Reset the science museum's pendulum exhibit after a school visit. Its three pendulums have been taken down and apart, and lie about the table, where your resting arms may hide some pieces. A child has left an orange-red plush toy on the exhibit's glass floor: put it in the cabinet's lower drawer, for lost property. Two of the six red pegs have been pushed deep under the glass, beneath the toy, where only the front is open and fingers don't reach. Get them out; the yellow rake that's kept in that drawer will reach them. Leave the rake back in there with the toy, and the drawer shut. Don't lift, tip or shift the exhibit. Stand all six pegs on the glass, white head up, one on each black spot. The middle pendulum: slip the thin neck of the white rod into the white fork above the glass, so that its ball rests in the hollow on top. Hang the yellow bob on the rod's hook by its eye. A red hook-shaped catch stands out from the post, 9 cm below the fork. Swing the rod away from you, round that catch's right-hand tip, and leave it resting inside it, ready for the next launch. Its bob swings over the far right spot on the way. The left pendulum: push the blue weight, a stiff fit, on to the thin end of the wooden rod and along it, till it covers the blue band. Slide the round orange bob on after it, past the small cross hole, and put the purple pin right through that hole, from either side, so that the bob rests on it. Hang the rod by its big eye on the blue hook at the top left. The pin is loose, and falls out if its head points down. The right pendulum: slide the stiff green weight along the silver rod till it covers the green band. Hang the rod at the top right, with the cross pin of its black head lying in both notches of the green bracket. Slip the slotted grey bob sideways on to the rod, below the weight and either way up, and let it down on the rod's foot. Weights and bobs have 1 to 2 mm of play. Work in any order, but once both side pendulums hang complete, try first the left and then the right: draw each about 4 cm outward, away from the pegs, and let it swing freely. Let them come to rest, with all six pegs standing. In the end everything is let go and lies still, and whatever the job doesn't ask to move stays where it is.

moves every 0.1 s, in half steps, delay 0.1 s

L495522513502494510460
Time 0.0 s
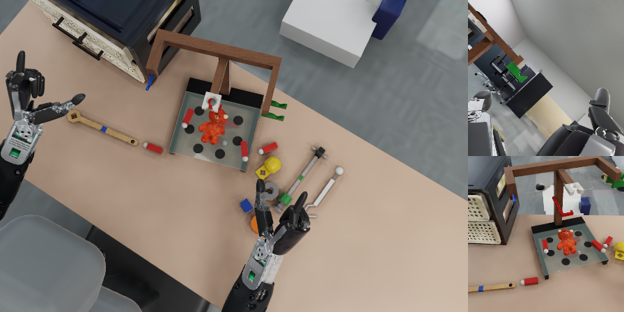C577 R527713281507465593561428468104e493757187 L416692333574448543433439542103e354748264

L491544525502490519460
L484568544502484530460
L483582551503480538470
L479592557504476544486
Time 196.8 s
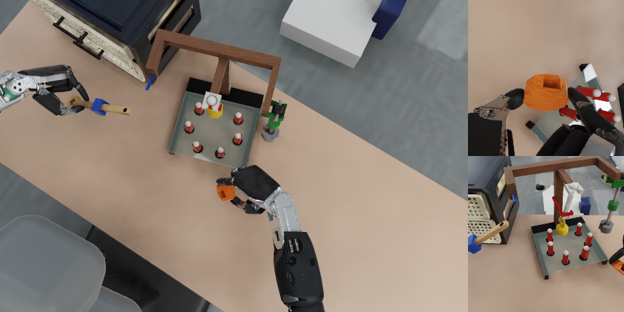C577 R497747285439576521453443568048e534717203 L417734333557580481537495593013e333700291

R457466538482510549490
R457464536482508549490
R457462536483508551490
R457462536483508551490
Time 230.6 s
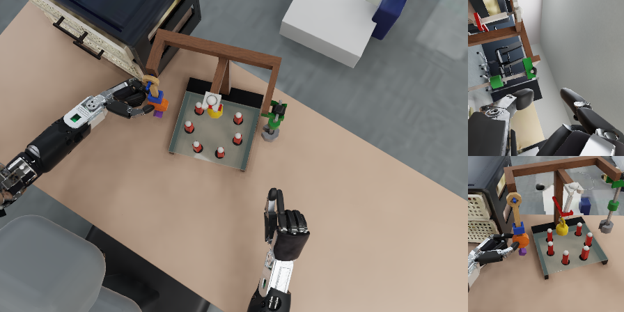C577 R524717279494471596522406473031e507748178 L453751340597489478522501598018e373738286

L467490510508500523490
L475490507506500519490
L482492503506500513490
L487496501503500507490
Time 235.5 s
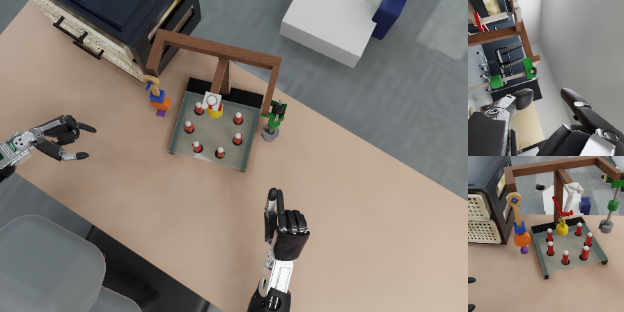C577 R524717279494471596522406473032e507748178 L417748313597507478522499598051e330733262

hold
hold
R496514502491498504533
R494526502482496508533
R488544503470492511516
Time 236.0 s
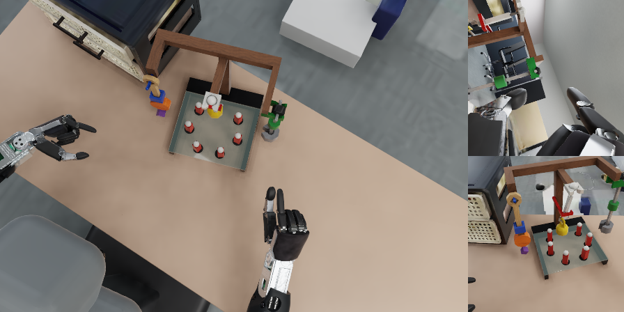C577 R523718279494475597524406477053e507747177 L417748313597507478522499598051e330733262

R485558504460488513505
R488562514454488515500
R494558522450488515500
R502548534447490514500
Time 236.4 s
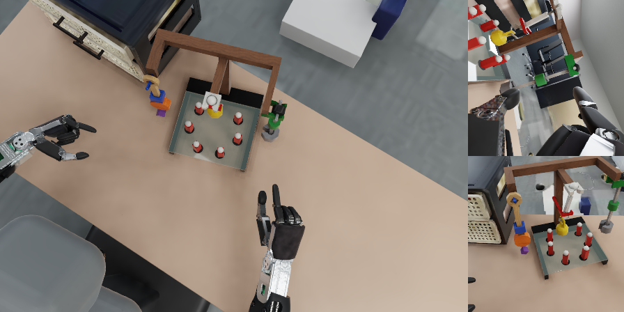C577 R521730282487505599535407509061e510744175 L417748313597507478522499598051e330733262

R506538545449492513500
R511528552449492513500
R515526556448494511500
R519520559447494509500
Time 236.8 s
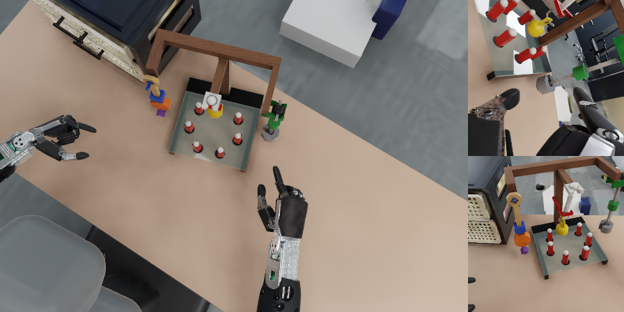C577 R522739291479541589543422546061e518740183 L417748313597507478522499598051e330733262

R520516563448494511500
R522512567448494511500
R522514567447496509500
R524512566449496509500
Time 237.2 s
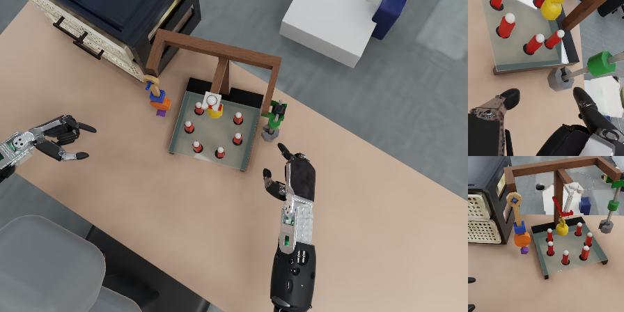C577 R526744304470570565546451574061e525733202 L417748313597507478522499598051e330733262

R523512569450494510500
R513522562458496509500
R504528555467498505500
R493534535482498503500
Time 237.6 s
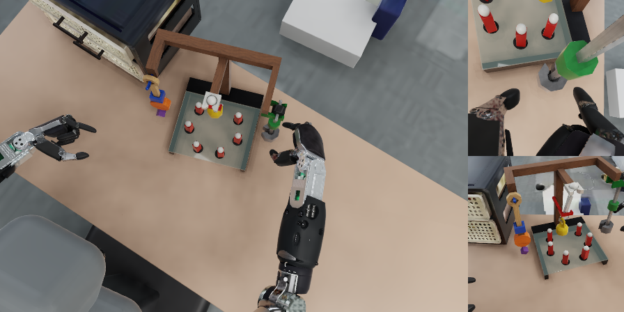C577 R530749317463585537545482587061e526725223 L417748313597507478522499598052e330733262

R489530520e493486525
R488534512e498492510
R491532510
R491526508
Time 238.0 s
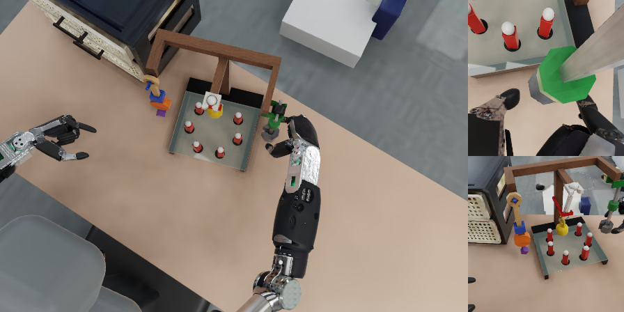C577 R528755321462587532545487588061e523722230 L417748313597507478522499598052e330733262

R492518506
R497508503
hold
hold
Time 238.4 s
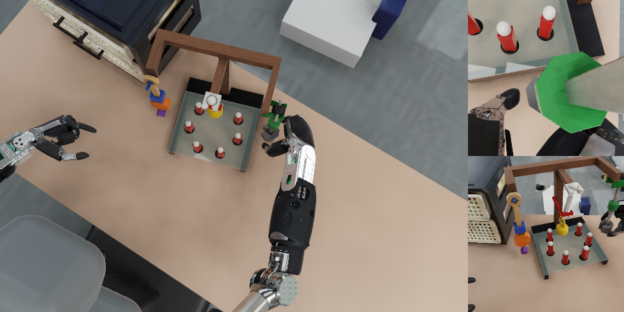C577 R526758322462587532545487588061e522723232 L417748313597507478522499598052e330733262

hold
R500500500499502498460
R500500500499500498460
R500500500500500500461
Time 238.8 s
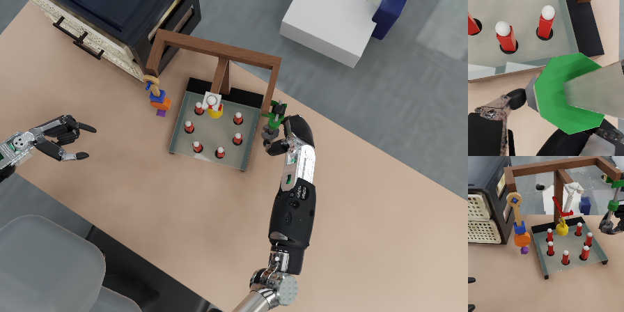C577 R526758322462587532545487588043e522723232 L417748313597507478522499598052e330733262

R502500499500500500461
R502500499500500500461
R500500500
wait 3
R511500495498500494490
R521498493496500486490
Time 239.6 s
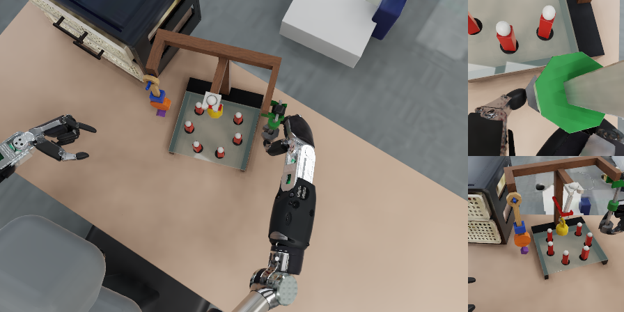C577 R527758322463587532545487588043e522723232 L417748313597507478522499598052e330733262

R527496493494500481490
R529496492493500479490
R529494492496500480490
R525494493495500483490
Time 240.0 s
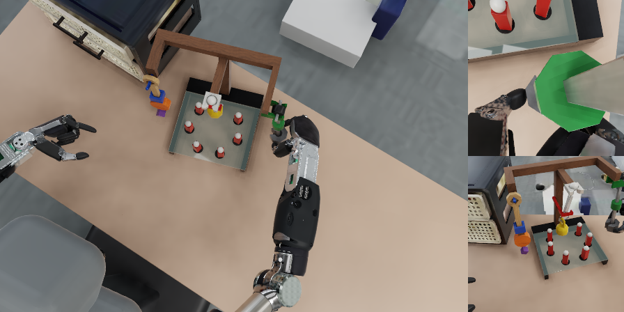C577 R532758320475593528543484589043e524720231 L417748313597507478522499598052e330733262

R518496497497500488490
R512496497499500492490e508482499
R508498499e508484499
R504498500
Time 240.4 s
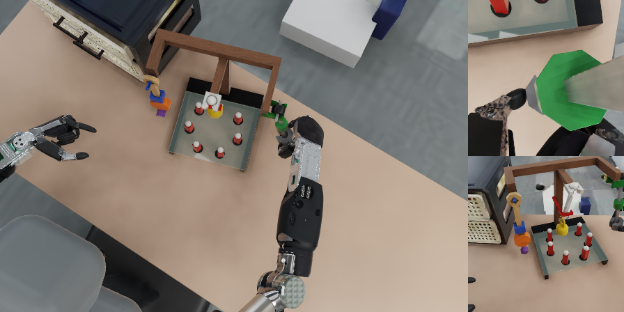C577 R536757320482595527542483589043e525718231 L417748313597507478522499598052e330733262

hold
hold
R500500500500500500528
R500500500500500500528
R500500500500500500523
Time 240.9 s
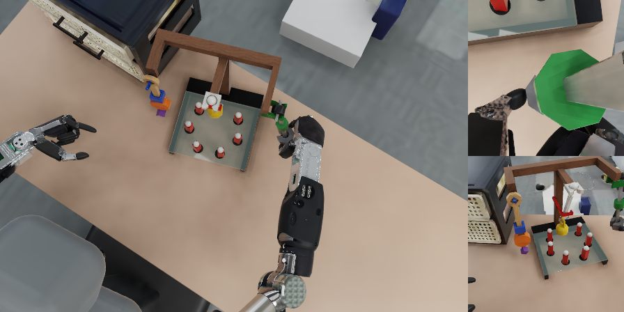C577 R536757320483595526542483589050e525717231 L417748313597507478522499598052e330733262

R500500500500500500507
hold
hold
hold
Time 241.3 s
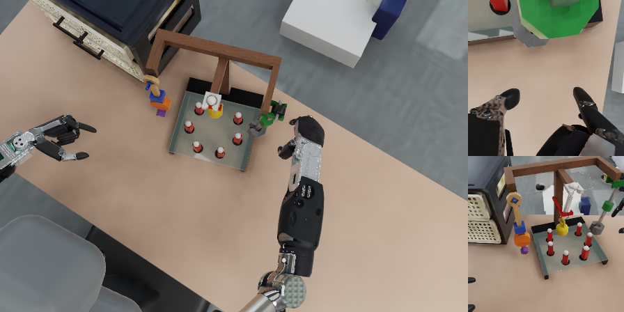C577 R536757320483595526542483589061e525717231 L417748313597507478522499598052e330733262

hold
hold
R503486497
R505472491
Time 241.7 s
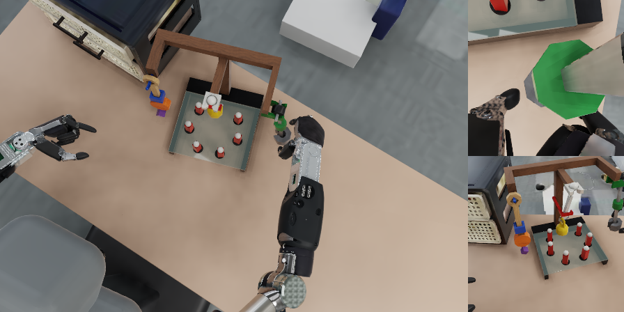C577 R536756319483595526542483589061e526717230 L417748313597507478522499598052e330733262

R508448488
R511432485
R514412481
R514402481
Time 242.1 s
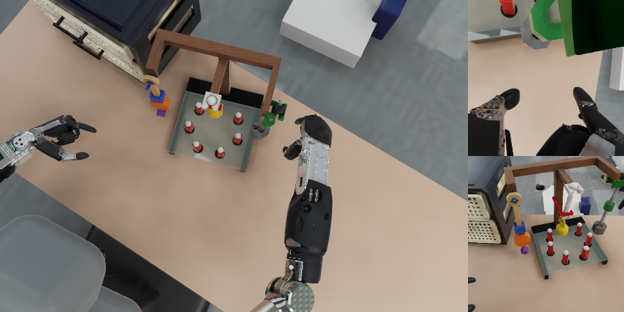C577 R538745316483595526542483589061e529712227 L417748313597507478522499598052e330733262

R512408486e522442484
R508420488e516442487
R509442490
R504458494
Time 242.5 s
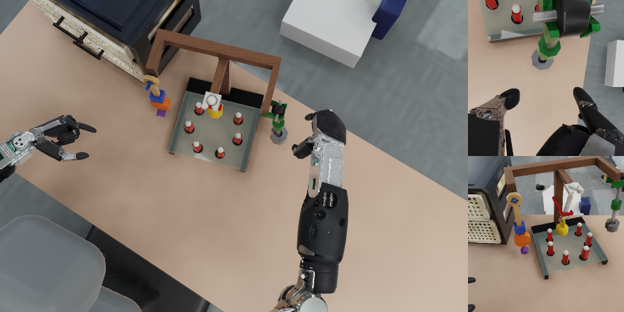C577 R541727313483595527542483589061e533702224 L417748313597507478522499598052e330733262

R500474496
R501480497e504472494
R499490498e503476497
R504496498
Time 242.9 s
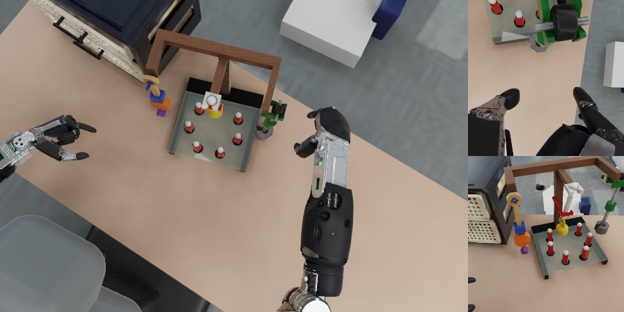C577 R541722313482595527542483589061e534698223 L417748313597507478522499598052e330733262

hold
hold
hold
hold
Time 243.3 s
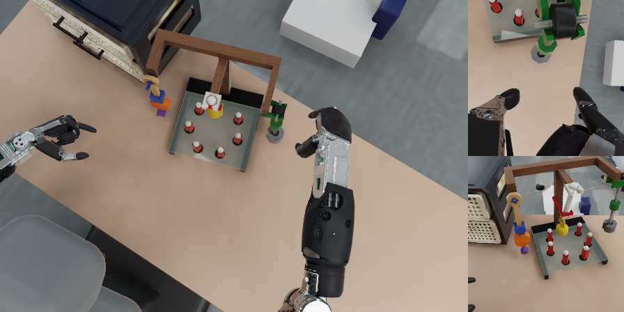C577 R541722312483595526542483589061e534697223 L417748313597507478522499598052e330733262

hold
hold
hold
hold
